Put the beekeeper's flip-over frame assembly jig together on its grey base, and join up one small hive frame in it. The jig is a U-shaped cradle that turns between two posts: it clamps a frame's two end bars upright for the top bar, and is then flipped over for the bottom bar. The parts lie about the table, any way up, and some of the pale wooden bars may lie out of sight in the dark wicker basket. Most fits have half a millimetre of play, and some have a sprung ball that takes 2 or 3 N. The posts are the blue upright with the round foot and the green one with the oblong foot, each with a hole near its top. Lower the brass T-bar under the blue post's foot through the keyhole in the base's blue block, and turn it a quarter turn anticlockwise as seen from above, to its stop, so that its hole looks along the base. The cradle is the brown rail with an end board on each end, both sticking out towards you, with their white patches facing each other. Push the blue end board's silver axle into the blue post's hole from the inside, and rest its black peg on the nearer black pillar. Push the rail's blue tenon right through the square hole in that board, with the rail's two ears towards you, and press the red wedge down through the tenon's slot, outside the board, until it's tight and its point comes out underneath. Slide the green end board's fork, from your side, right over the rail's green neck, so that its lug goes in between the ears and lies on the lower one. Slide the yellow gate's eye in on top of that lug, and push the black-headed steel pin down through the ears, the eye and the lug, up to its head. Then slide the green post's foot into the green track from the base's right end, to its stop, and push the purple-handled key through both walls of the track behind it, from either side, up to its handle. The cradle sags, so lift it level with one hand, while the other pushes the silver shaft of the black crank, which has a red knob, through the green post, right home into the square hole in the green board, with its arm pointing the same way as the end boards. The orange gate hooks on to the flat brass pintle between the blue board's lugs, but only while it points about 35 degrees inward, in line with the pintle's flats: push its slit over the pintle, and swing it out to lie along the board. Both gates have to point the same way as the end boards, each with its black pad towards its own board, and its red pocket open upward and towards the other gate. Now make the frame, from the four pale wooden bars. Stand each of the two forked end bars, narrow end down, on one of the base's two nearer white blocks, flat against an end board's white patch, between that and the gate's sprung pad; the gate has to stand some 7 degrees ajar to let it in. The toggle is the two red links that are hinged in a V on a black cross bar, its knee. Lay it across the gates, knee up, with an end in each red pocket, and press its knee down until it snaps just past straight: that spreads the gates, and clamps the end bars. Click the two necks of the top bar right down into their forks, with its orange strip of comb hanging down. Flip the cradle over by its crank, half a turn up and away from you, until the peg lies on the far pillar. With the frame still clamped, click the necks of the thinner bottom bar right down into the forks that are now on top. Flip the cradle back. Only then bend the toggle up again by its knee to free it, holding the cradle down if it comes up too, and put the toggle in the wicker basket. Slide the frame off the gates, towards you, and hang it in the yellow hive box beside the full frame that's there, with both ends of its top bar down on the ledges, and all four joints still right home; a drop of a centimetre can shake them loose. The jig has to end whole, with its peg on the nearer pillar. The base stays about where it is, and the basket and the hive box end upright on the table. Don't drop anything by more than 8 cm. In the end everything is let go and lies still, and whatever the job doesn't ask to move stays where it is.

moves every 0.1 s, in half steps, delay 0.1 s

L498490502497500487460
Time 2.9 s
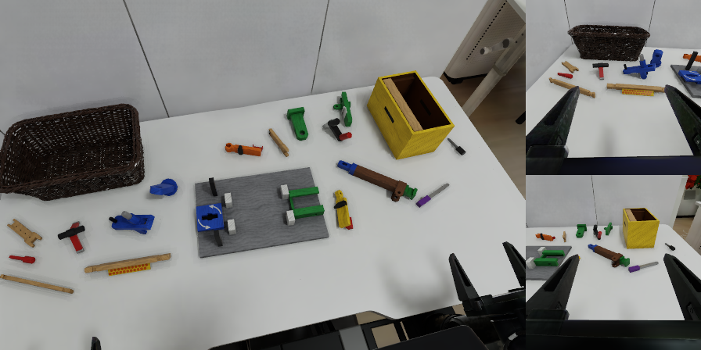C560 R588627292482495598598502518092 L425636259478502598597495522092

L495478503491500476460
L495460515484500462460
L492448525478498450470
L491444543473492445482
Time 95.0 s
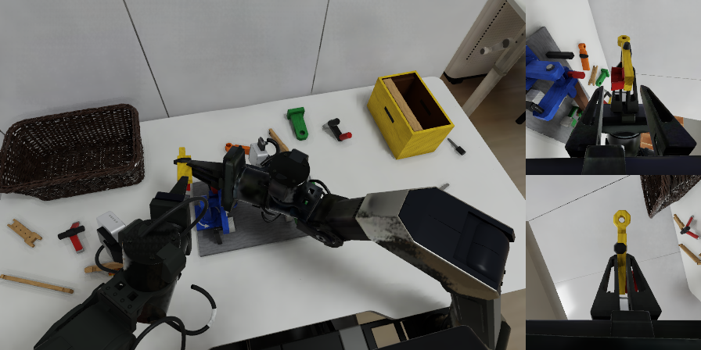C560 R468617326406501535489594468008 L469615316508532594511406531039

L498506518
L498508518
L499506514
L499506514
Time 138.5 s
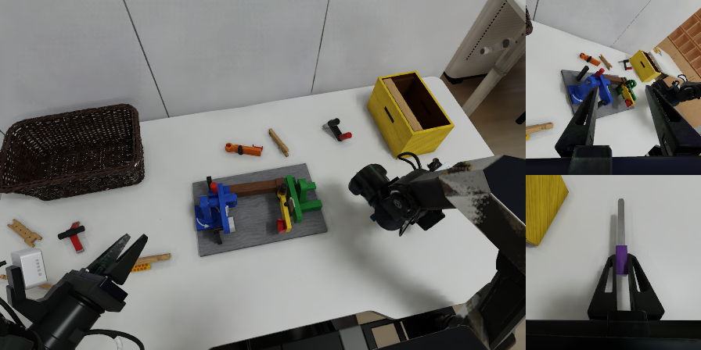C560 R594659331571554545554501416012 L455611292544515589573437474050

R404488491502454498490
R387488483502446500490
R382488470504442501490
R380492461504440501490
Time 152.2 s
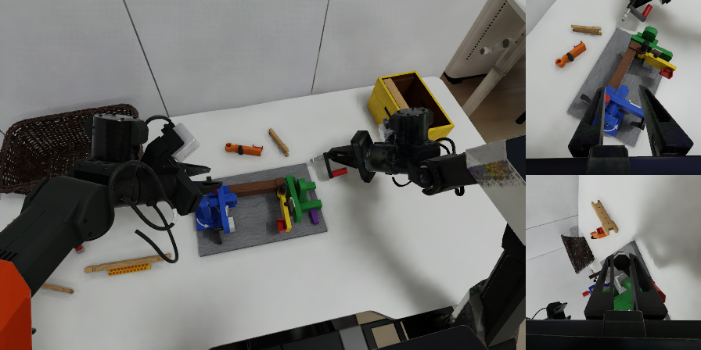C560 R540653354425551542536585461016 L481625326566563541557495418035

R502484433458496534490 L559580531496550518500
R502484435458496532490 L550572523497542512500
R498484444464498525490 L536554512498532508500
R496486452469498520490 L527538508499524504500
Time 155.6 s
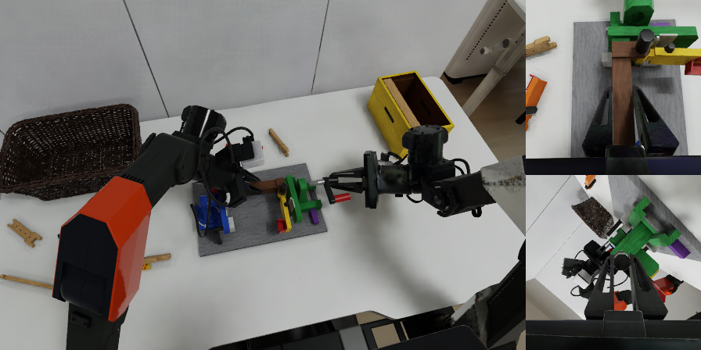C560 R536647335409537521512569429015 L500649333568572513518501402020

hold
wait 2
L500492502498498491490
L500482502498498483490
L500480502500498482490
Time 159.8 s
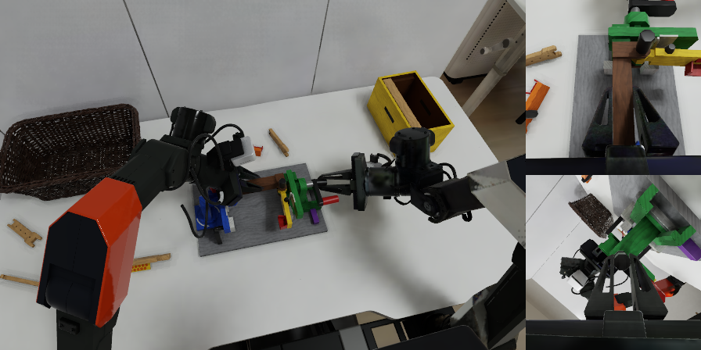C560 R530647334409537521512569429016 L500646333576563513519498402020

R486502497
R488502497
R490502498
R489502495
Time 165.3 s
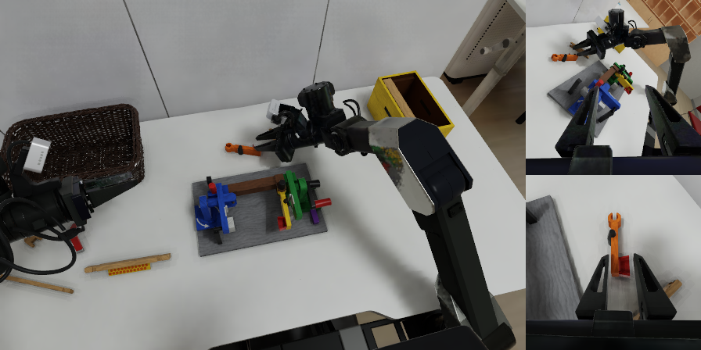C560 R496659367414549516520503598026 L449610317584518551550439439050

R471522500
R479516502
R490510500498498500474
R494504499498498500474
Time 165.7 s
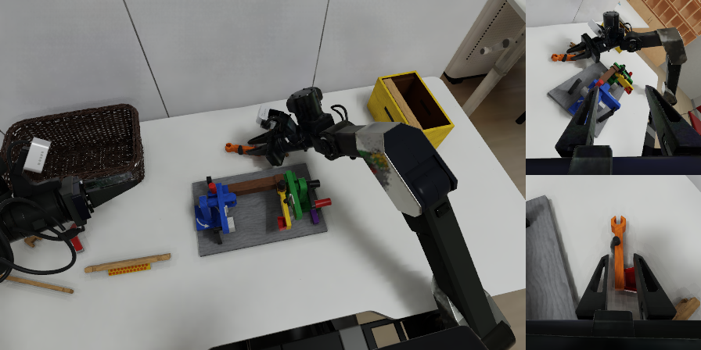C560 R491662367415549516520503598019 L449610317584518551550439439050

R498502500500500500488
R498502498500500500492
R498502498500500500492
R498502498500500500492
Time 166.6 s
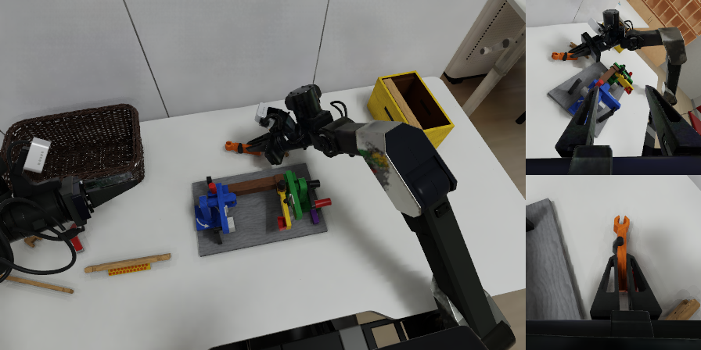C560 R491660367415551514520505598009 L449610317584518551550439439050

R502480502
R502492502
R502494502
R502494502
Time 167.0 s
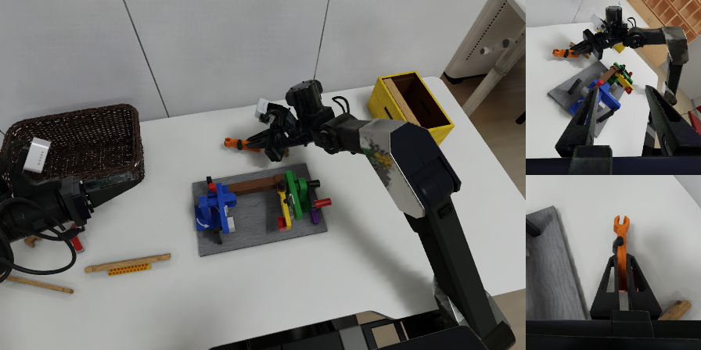C560 R491657367415550515520504598009 L449610317584518551550439439050

R502496502
R502496502
R500496502
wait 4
R495470493500502498492
R490438488
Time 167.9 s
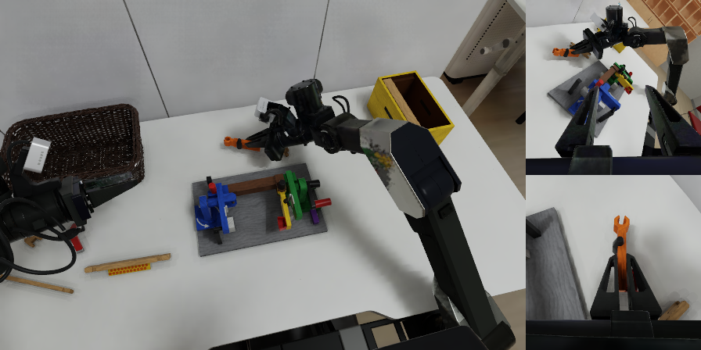C560 R491656367415550515520504598009 L449610317584518551550439439050

R471420455499512494492
R454424422499520487492
R448430382499522485492
R455434371501524486492
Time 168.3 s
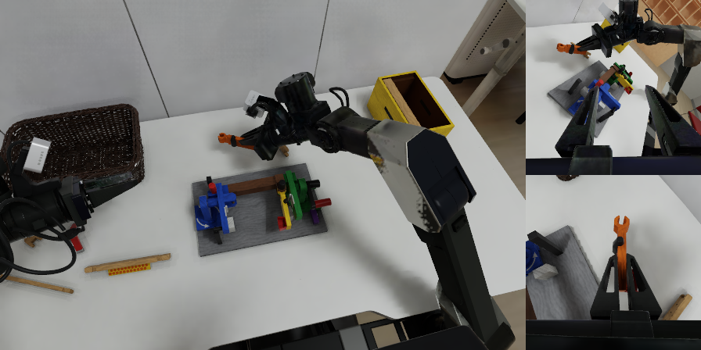C560 R487646359422557525534504594009 L449610317584518551550439439050

R476430368505524489492
R488428368508524493492
R505430374509526498492
R515434376510526502492
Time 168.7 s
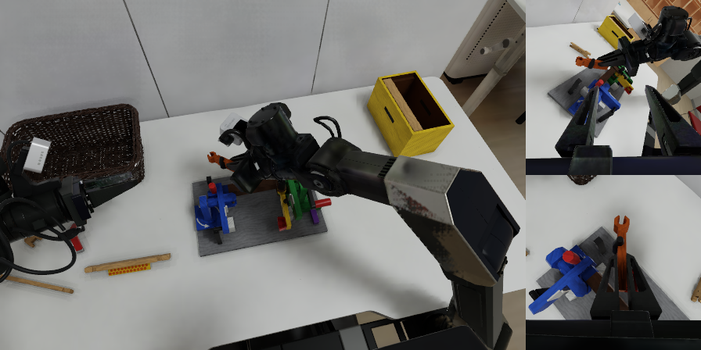C560 R484635337435563543554498584009 L449610317584518551550439439050

R533440378513526507492
R544448376514526509492
R546480391513524513492
R543508407515518516492
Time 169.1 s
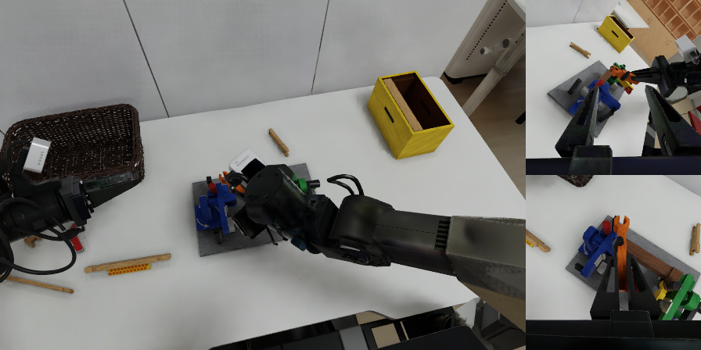C560 R491626317446556562573494568009 L449610317584518551550439439050

R531560441509508506492
R515596469
R511602494
R513598505497502493492
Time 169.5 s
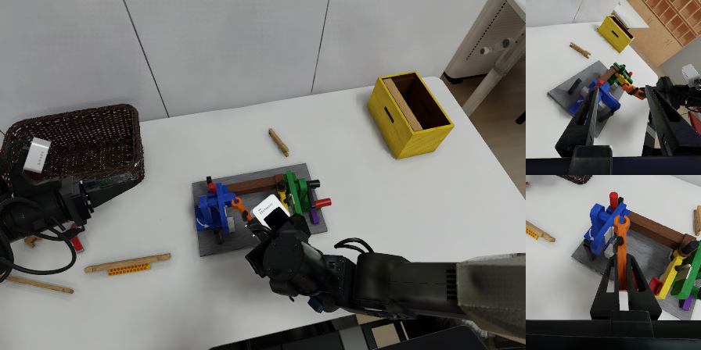C560 R496635307446548569577495564009 L449610317584518551550439439050

R502562517
R490530525
R491510521
R495504511
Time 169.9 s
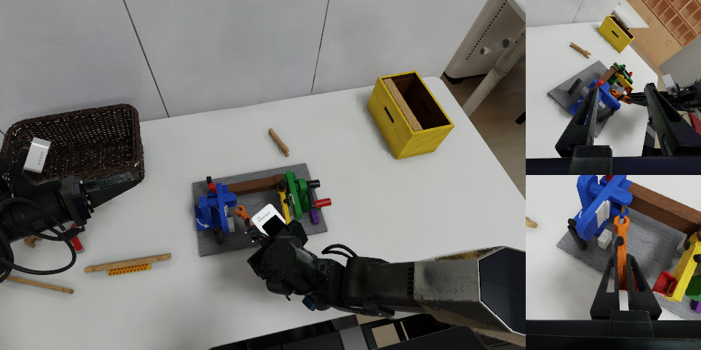C560 R496646310448551568577494564009 L449610317584518551550439439050

R499504504
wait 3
R501500504500498502492
R501500506501496504492
R504500511502494502492
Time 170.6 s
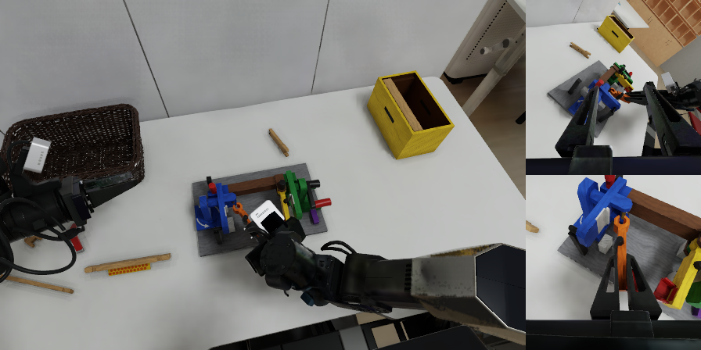C560 R495645311446550568576495565009 L449610317584518551550439439050

R504504511500492498492
R503502513500492500492
R501502513500492500492
R504502511500494500492
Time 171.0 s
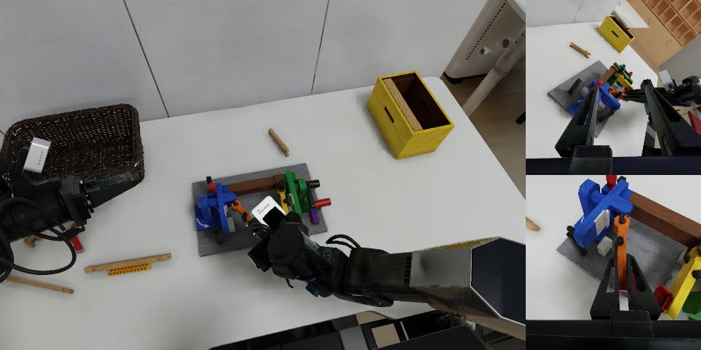C560 R495645313441549564572495570009 L449610317584518551550439439050

R502500511500494500492
R497502512
R495502513500496500492
R493502513
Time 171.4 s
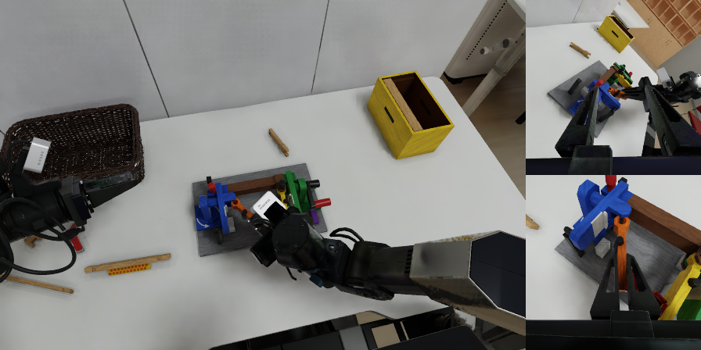C560 R495645314439550562569494573009 L449610317584518551550439439050

R491502512
R492502510
R492502508
R492500507
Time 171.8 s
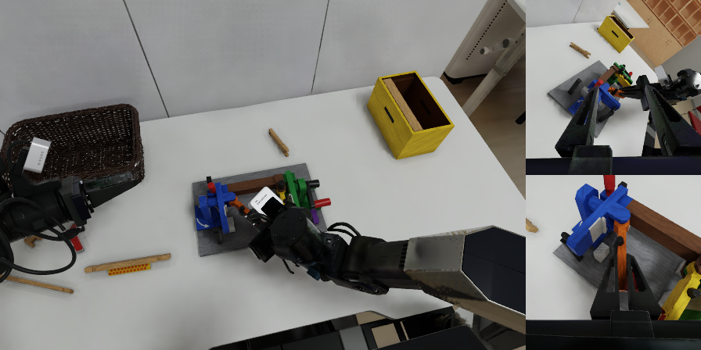C560 R494645316438549561568494573009 L449610317584518551550439439050

R495500505
R497500503
hold
hold
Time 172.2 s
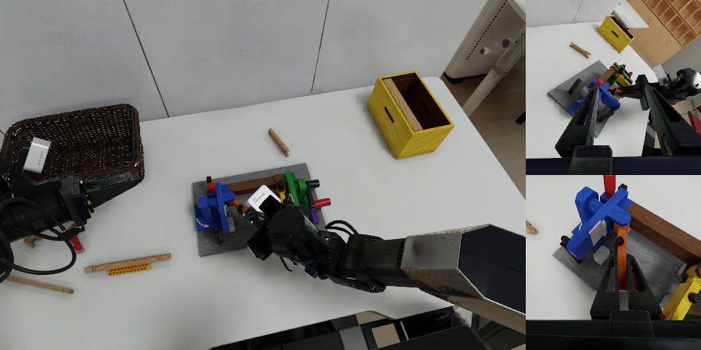C560 R493645317438549561568495573009 L449610317584518551550439439050

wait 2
R493500496500516500492
R488500489500532500492
R485502486500536500492
R483502486500532500492
R484502488500530500492
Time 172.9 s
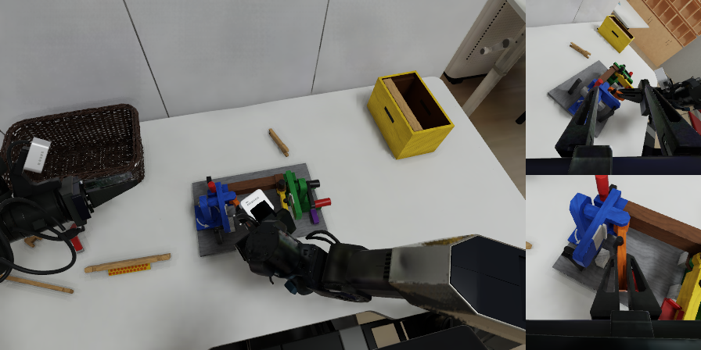C560 R491645316452550572582496557009 L449610317584518551550439439050

R484504488500528498492
R484504490500526498492
R484502490502524498492
R486502491502518498492
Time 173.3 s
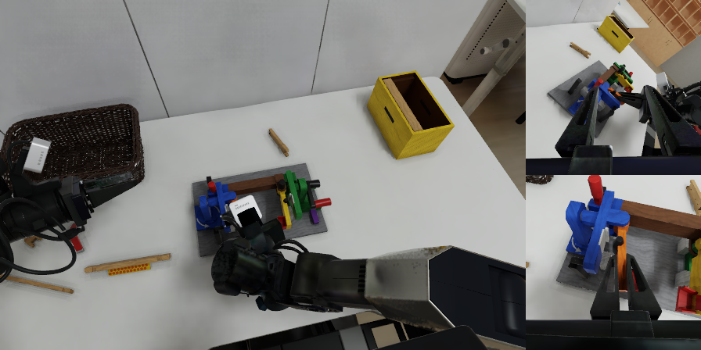C560 R489645315468550581592496539009 L449610317584518551550439439050

R489504494500514500492
R491504494500508500492
R495502497
R497502497
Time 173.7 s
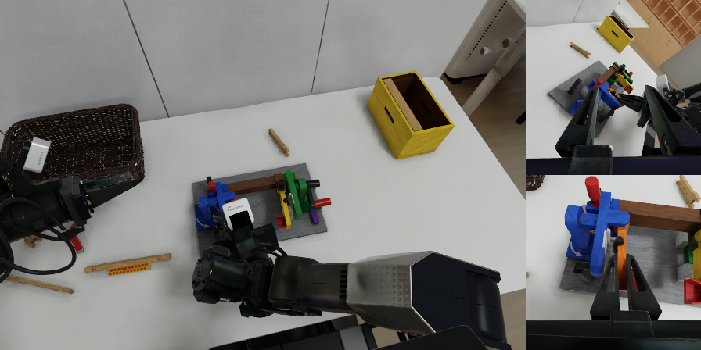C560 R488645314476550583595495530009 L449610317584518551550439439050

hold
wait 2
R498500500500500500514
R502500502500500500511
R505492487500500500508
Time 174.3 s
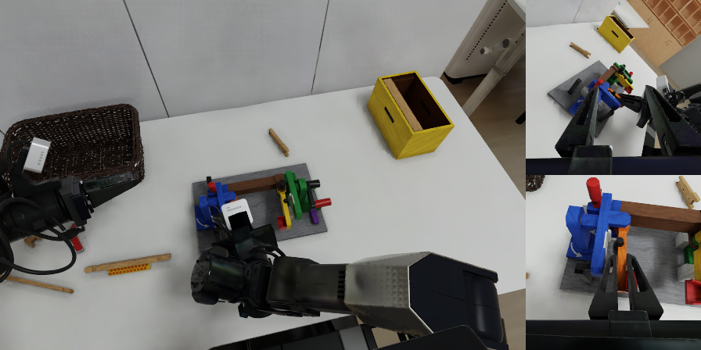C560 R488645314476549584595495530015 L449610317584518551550439439050

R511482470
R513474458
R512464454
R518470494493498494500
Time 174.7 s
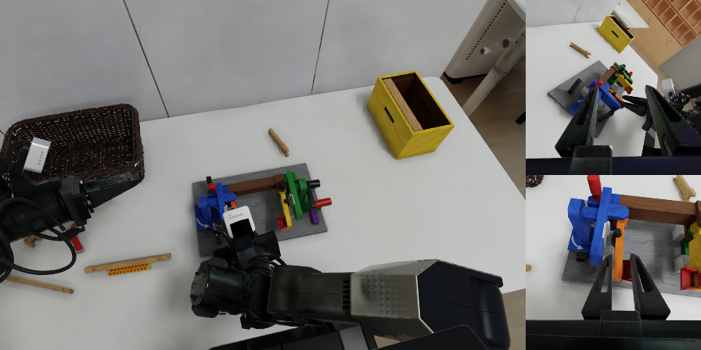C560 R489644310477550584595495529018 L449610317584518551550439439050

R523476536486498489500
R530480568482502488500
R536484578482504490500
R536486578482502490500
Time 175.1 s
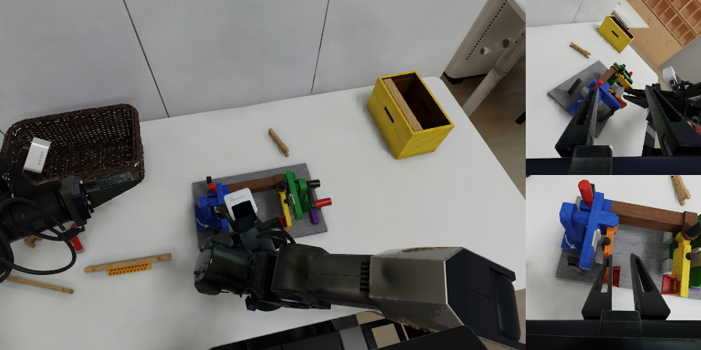C560 R492641315479560577594491533018 L449610317584518551550439439050

R541484575484500490500
R545482573483500492500
R548484572483500494500
R534486549490502498500
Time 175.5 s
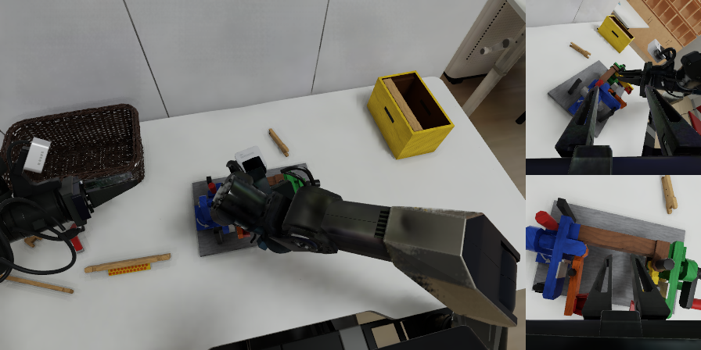C560 R499639328481571568592489537018 L449610317584518551550439439050

R537486545490502498500
R543486546486496497500
R554480561486498499500
R545486547490500500500
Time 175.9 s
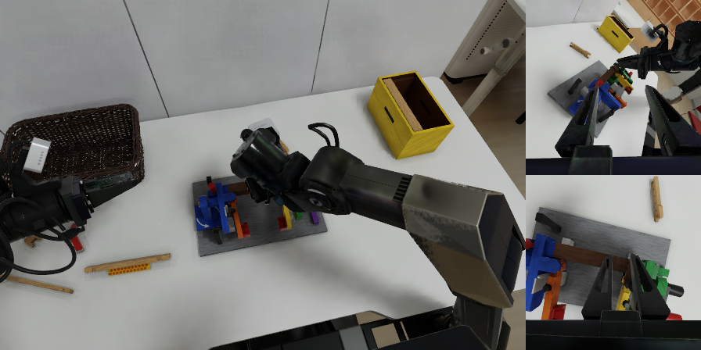C560 R505636337480576561591491540018 L449610317584518551550439439050

R545488547489498502500
R551492548487494501500
R560490560487496503500
R547494545491500502500
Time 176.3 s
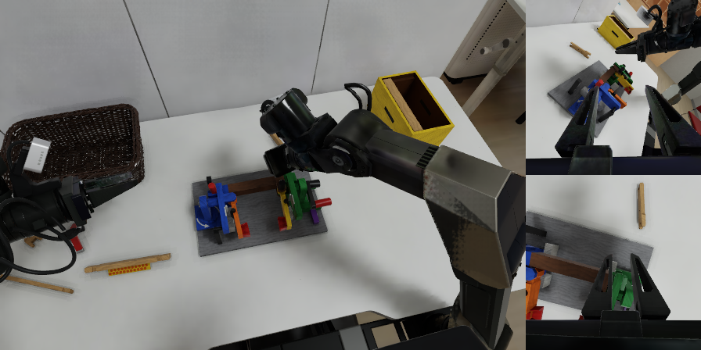C560 R512633346476581554589496546018 L449610317584518551550439439050

R539512547493500503500
R534528550491494502500
R534530549491498502500
R520548539494502501500
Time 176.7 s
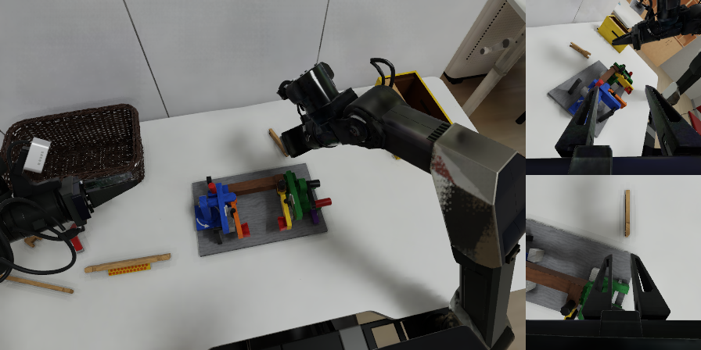C560 R518635355472582549587501549018 L449610317584518551550439439050

R502560529
R498568520
R501548506495498497500
R500538502
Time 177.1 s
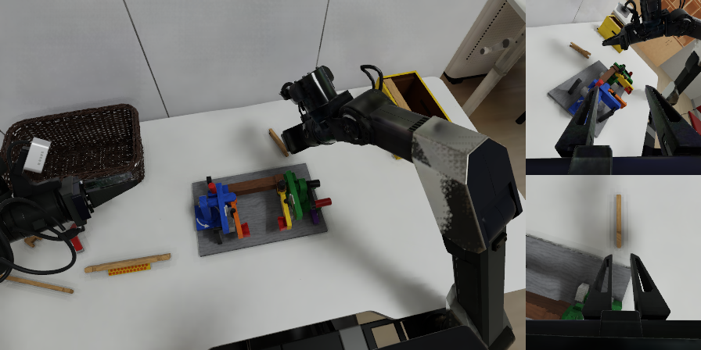C560 R518645362471582549588502548018 L449610317584518551550439439050

R499536504
R499534504
R500534500
R500530500
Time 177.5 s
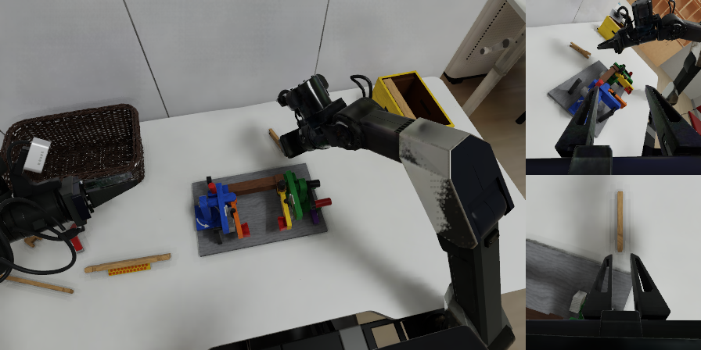C560 R517650363470582549587503549018 L449610317584518551550439439050

R500520498
R501518496
R501516496
R503518497
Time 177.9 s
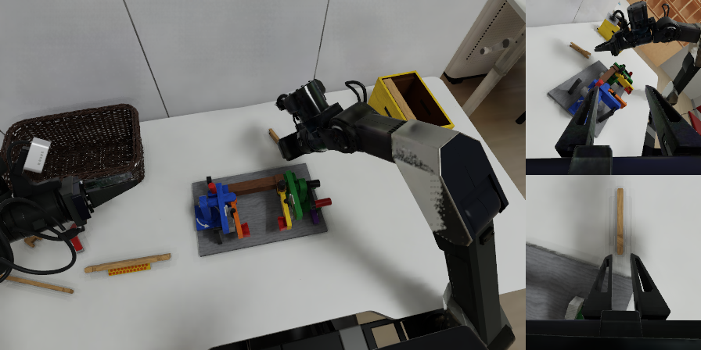C560 R517653364471582548587503549019 L449610317584518551550439439050

R502520498
R502516498
R503510497
R503504497
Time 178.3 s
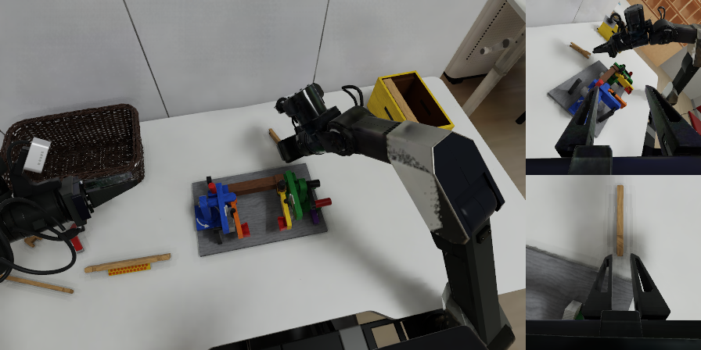C560 R517656364471583548587502549019 L449610317584518551550439439050

R503502495
R503502495
R503502497
hold
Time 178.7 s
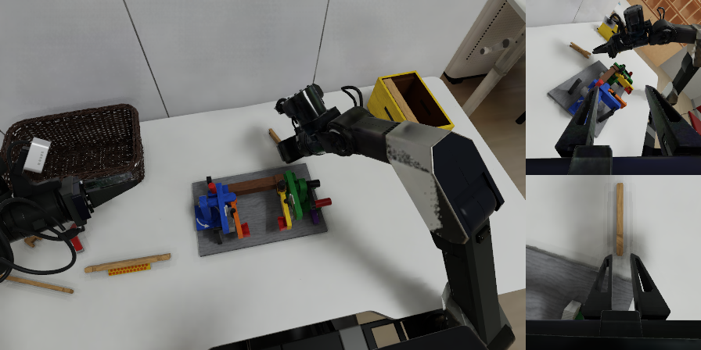C560 R517656364471583548587502549019 L449610317584518551550439439050

hold
R497512503502502498500
R494526511504502499500
R491534514
R492540517
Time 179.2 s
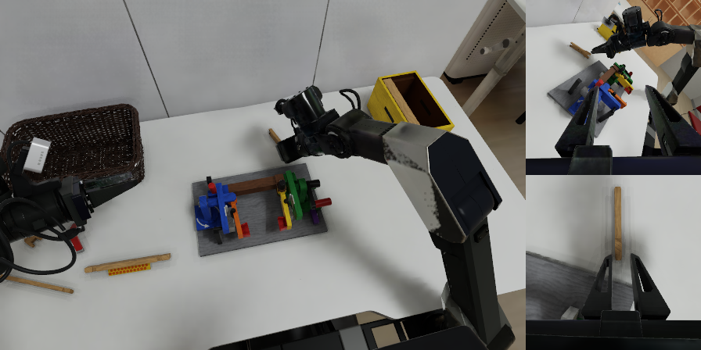C560 R516658365471582550588502548019 L449610317584518551550439439050

R493532515
R493524513
R494512507500500500481
R497504503502500500481
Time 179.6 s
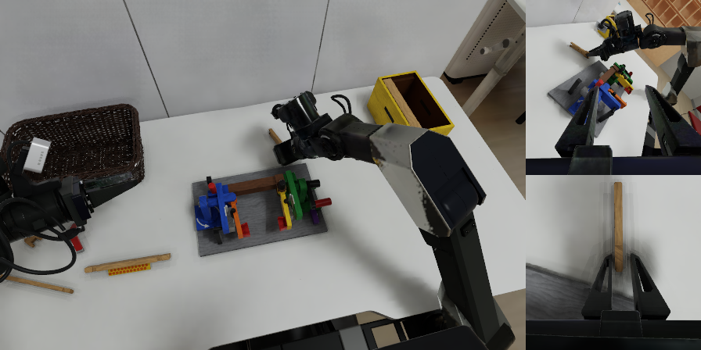C560 R515664367472583549588501548013 L449610317584518551550439439050

R500500502502500500493
R500502502500500500493
R500500502500500500493
R500486502
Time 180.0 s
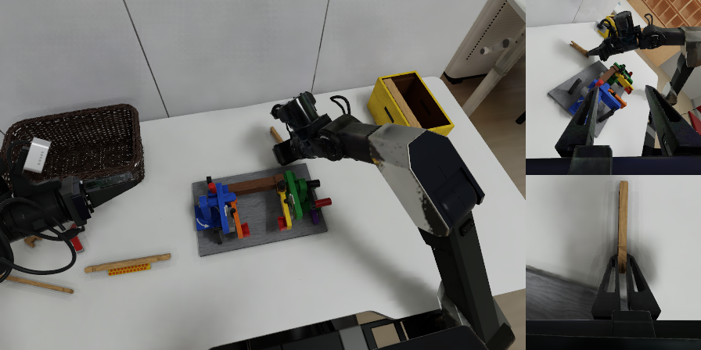C560 R515664368472582550588501548007 L449610317584518551550439439050

R500472500
R498464502
R498462502
R498472502
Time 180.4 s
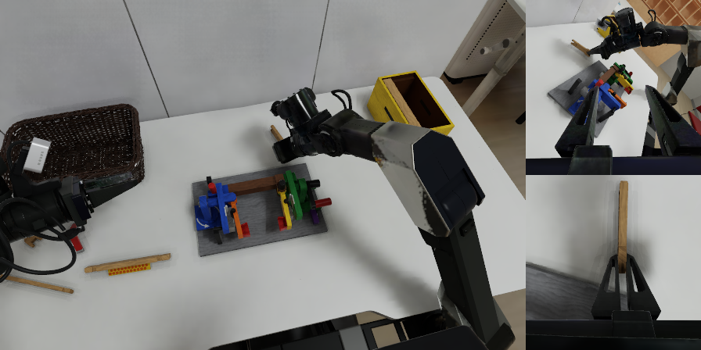C560 R515661367473583548588501548007 L449610317584518551550439439050

R500484502
R500494502
hold
hold
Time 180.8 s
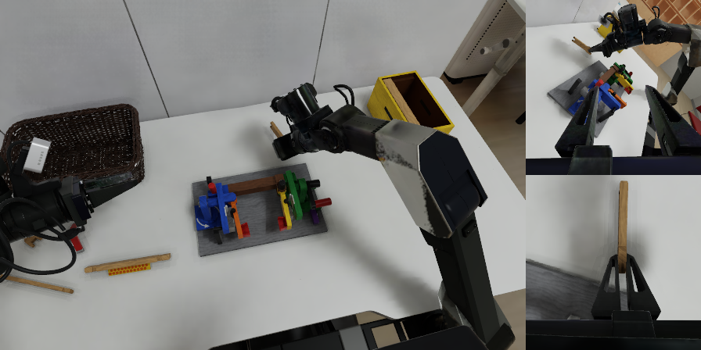C560 R515658367472583549588501548007 L449610317584518551550439439050

hold
hold
R496480489506486489493
R493462476513474480493
R491436467517468477493
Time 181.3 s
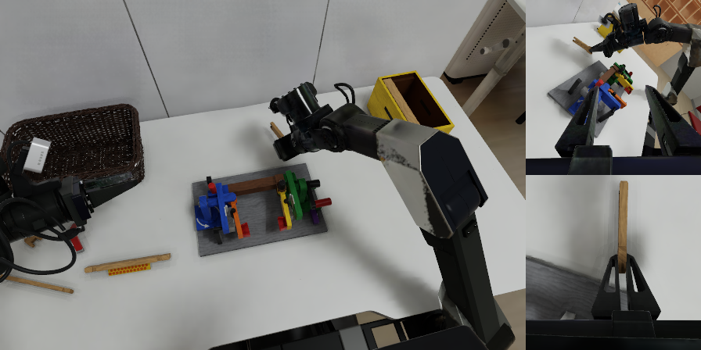C560 R516657367474583549585495553007 L449610317584518551550439439050

R486422460520462474493
R490410453523456470493
R492404445524452466493
R497400440524452464493
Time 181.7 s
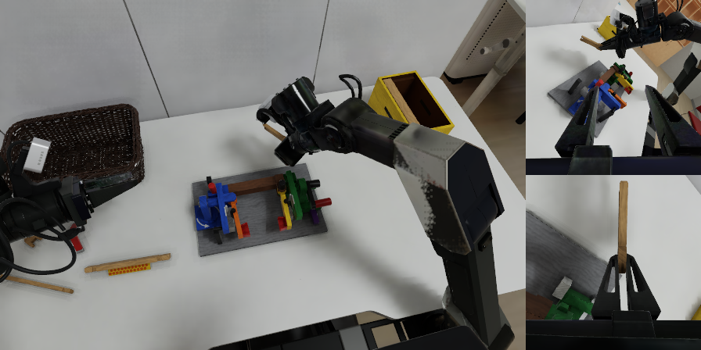C560 R515644359478582552561470573007 L449610317584518551550439439050

R499400438526450467493
R506408438524450464493
R509414439525452462493
R507424442524452464493
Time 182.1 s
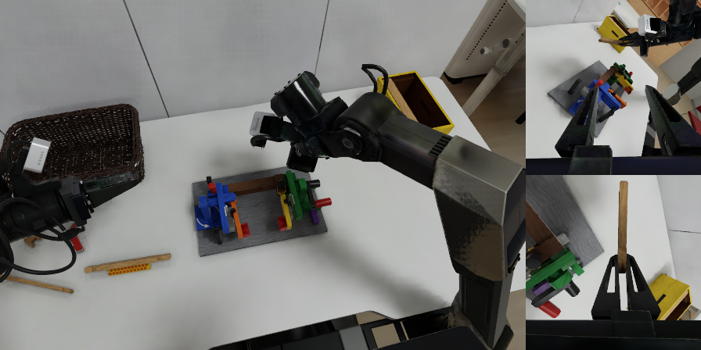C560 R516628348481579558520445581007 L449610317584518551550439439050

R507434442523452462493
R509448449523452460493
R504456452523452460493
R504468456521454460493
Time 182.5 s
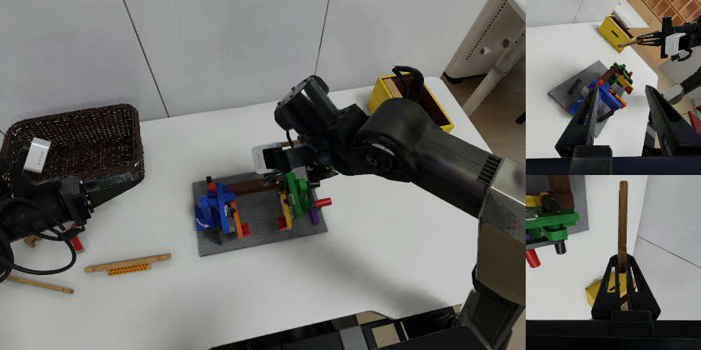C560 R518617338483575564473434570007 L449610317584518551550439439050

R501476459519454459493
R498488465520456457493
R495494468522456456493
R490504473522456456493
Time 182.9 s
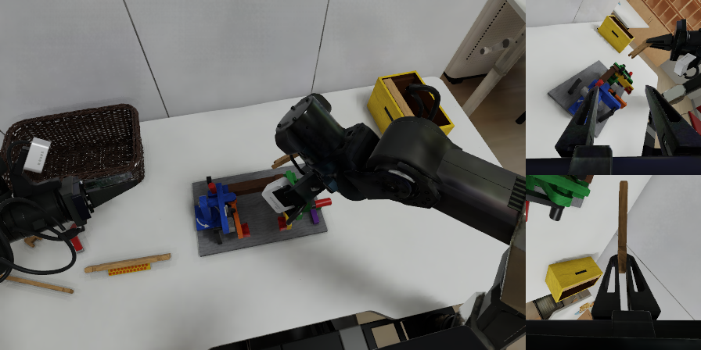C560 R519613332484570569433441544007 L449610317584518551550439439050

R487510475520456455493
R487516475520458455493
R487518475521458453493
R489518475520462455493
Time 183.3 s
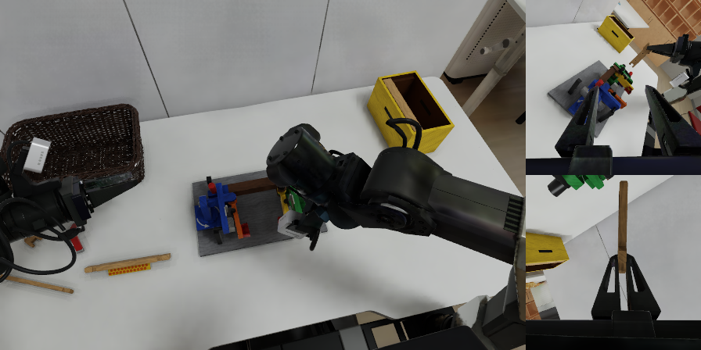C560 R516615328484565575407465511007 L449610317584518551550439439050

R489516475520464457493
R491516477516470465493
R494516480513476470493
R497520487508484481493
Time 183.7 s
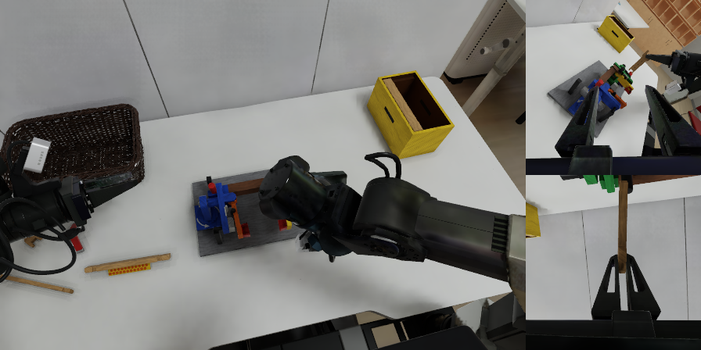C560 R515619324484559579401494485007 L449610317584518551550439439050

R498526491504490491493
R501518494501496496493
R503506497
hold
